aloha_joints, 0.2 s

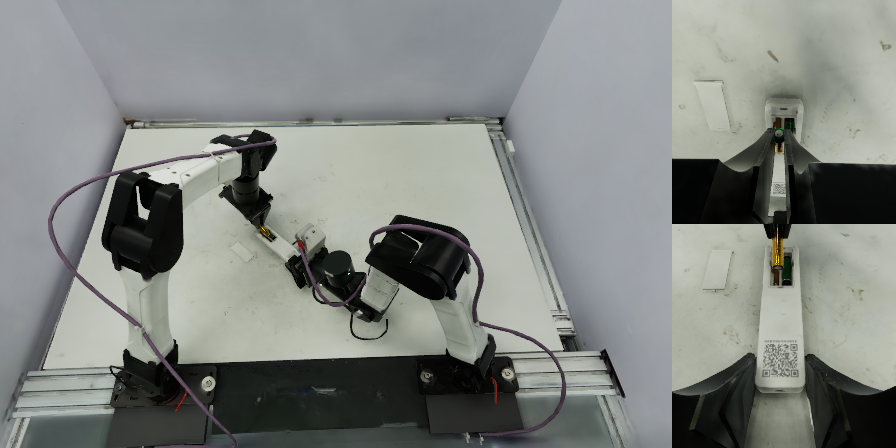R joints 55 119 33 72 9 2, 281 50 18, 68 69 -24, 71 -70 0, 36. L joints -25 118 92 -60 -12 -70, 367 143 55, 16 17 -97, 72 -69 0, 9. Camera -185 -26 867, 55 -2 -83, -4 -100 1
[-0.441, 2.062, 1.609, -1.042, -0.208, -1.228, 0.10, 0.953, 2.079, 0.578, 1.252, 0.163, 0.027, 0.40]

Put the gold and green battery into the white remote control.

[-0.443, 2.074, 1.579, -1.008, -0.205, -1.225, 0.00, 0.953, 2.079, 0.578, 1.252, 0.163, 0.027, 0.00]
